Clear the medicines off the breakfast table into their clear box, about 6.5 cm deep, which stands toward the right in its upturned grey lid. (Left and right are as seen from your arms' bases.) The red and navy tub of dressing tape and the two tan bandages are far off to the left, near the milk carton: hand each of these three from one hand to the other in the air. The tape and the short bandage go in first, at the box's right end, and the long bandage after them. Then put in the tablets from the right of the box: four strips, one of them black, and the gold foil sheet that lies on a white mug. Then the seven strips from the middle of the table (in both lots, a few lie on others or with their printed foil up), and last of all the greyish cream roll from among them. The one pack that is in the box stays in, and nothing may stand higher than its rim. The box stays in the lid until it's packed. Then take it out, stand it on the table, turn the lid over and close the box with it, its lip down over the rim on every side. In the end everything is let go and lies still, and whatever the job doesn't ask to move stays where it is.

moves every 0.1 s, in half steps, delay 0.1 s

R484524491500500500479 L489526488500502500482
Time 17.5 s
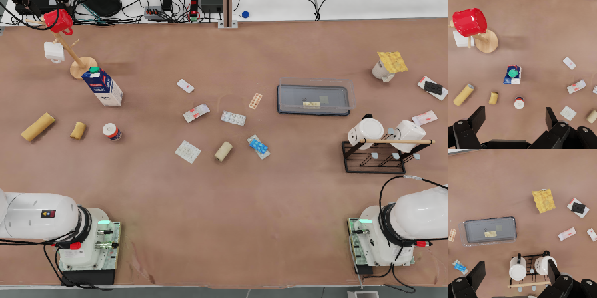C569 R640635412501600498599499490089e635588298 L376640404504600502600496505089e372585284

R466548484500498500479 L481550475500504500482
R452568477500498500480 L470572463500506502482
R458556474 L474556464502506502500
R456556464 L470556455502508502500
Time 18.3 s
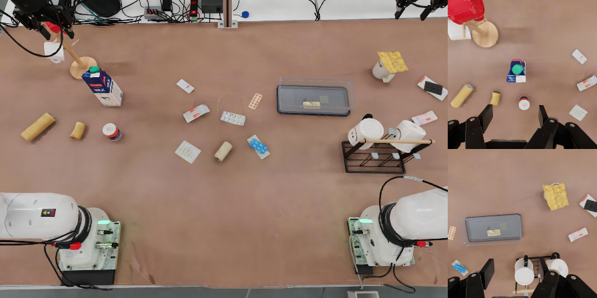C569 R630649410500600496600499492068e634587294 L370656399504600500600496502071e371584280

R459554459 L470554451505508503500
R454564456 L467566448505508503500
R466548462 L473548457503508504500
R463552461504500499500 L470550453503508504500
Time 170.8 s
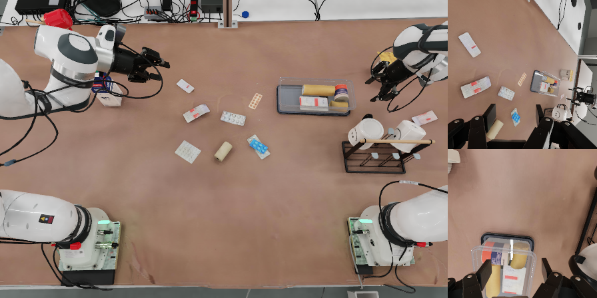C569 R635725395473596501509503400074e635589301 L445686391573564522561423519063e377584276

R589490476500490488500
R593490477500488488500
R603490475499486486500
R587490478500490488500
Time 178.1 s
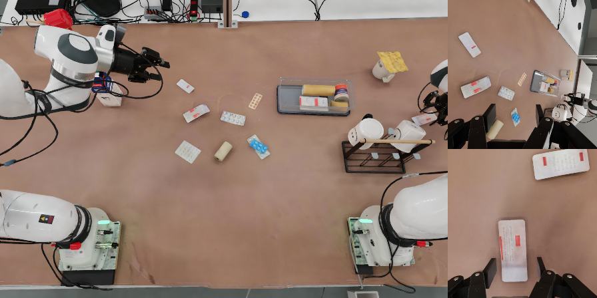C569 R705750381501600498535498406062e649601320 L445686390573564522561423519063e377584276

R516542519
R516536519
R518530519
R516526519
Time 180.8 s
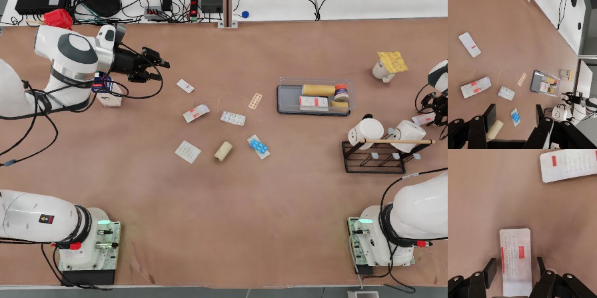C569 R707756383500600500535500406062e651605325 L445686390573564522561423519063e377584276

R500500500500498500460
R502500500500498500460
R502500500500500500460
R502500500500500500460
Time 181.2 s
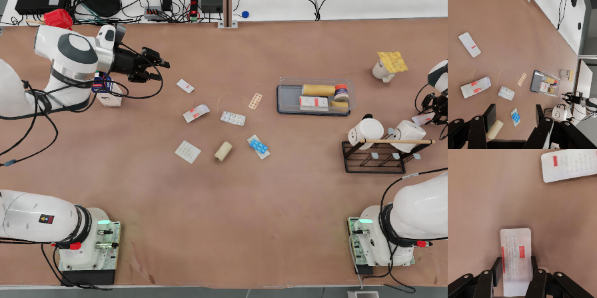C569 R707756383500600500536500407044e651605325 L445686390573564522561423519063e377584276

R502500500500500500460
R502500500500500500460
R502500500500500500460
hold
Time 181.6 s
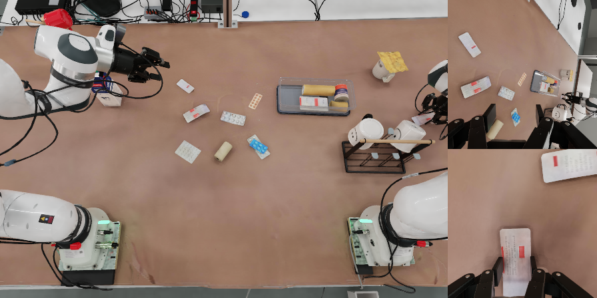C569 R707756383500600500536500407042e651605324 L445686390573564522561423519063e377584276

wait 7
R498470500
R498440500
R468416504498504500490
R436402507496506499490
R409420506493510497490
R395442503493510497490
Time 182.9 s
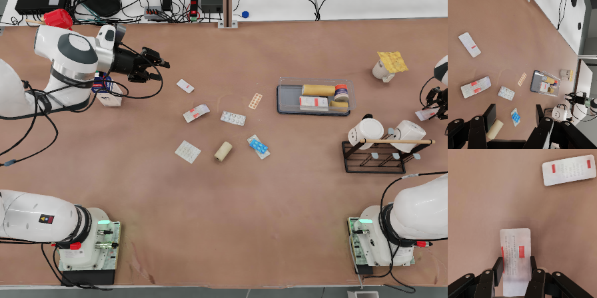C569 R704746385499600500535501406042e648600319 L445686390573564522561423519063e377584276

R396464501493510497490
R425482495493510497490
R434484495493510495490
R434482497493512495490
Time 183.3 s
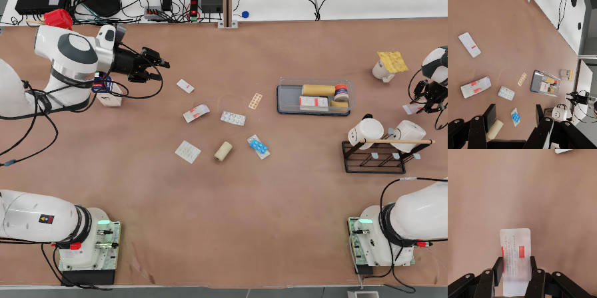C569 R689740387498600499531500405042e642595313 L445686390573564522561423519063e377584276

R425478501493512493490
R437478503495510495490
R433476503495510495490
R431474504495510495490
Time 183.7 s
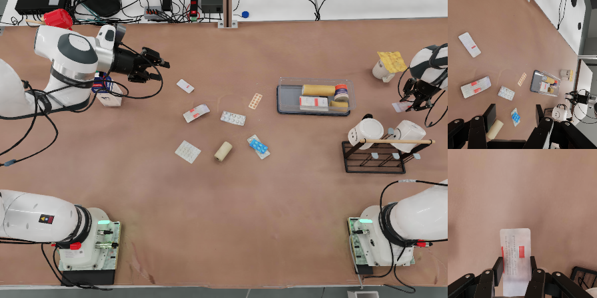C569 R676738389498600497527498404042e638594310 L445686390573564522561423519063e377584276

R426474505495512495490
R438476505495510495490
R434476505495510495490
R432476506494512493490
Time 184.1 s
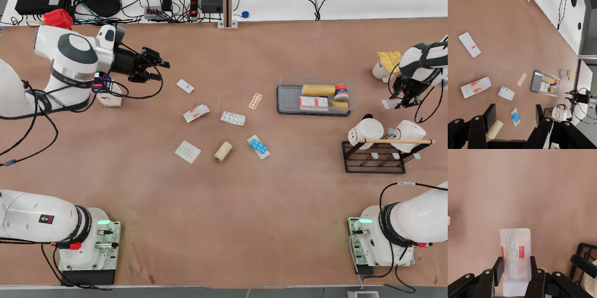C569 R665735390498600495523496403042e636592308 L445686390573564522561423519063e377584276

R422474508494512493490
R436478507496510493490
R433476510496510493490
R431476510496510493490
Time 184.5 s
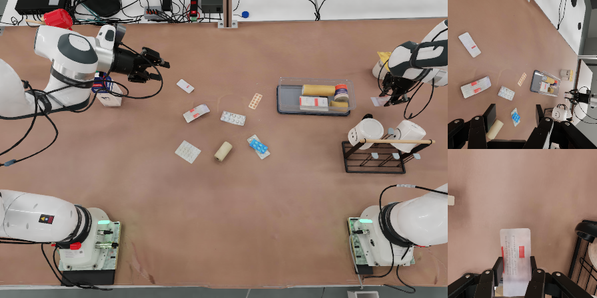C569 R653733391498600494519494402042e633591305 L445686390573564522561423519063e377584276

R423474512496512493490
R437476513496510493490
R434476518496510493490
R433474522496510493490
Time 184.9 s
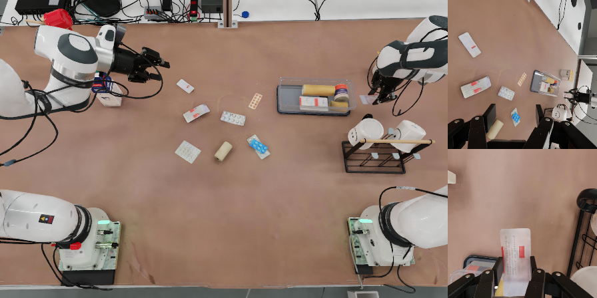C569 R641731392497600492515493401042e631590303 L445686390573564522561423519063e377584276

R425474524496512493490
R439478523496510493490
R435480523496510491490
R431482524496512491490
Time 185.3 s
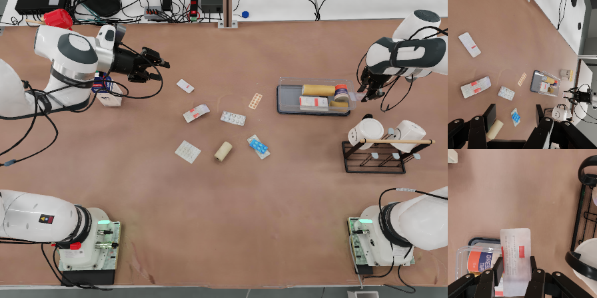C569 R629728393497600491511491401042e629590303 L445686390573564522561423519063e377584276

R422482526496512491490
R440488525496510491490
R438492527496510491490
R435498530496512491490
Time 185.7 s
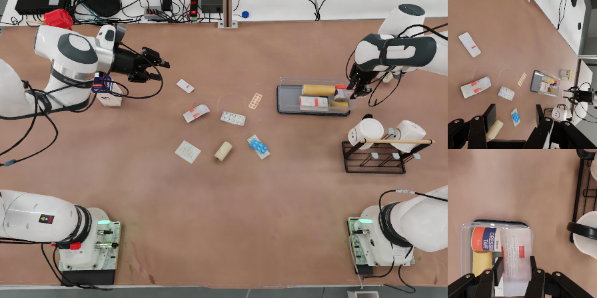C569 R617725394496599490507490401042e627590302 L445686390573564522561423519063e377584276

R437502529496512491490
R425508534496512491490
R419512535494514491490
R423516534494514491490
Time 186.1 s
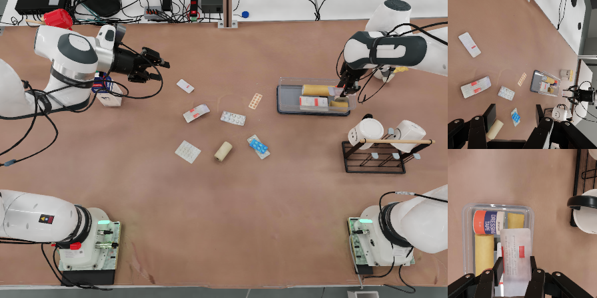C569 R608723395497599489504489401042e625591303 L445686390573564522561423519063e377584276

R427518533494514493490
R441524531497512495490
R453528528497510495490
R466546525497510495490
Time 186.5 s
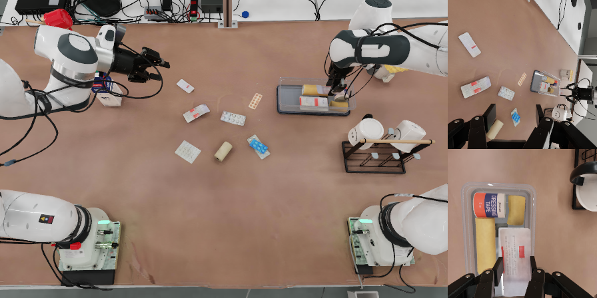C569 R598724397498599487501487401042e621593306 L445686390573564522561423519063e377584276

R474560524497510495490
R482574522499508496490
R487582525501508496490
R489584525501506496490
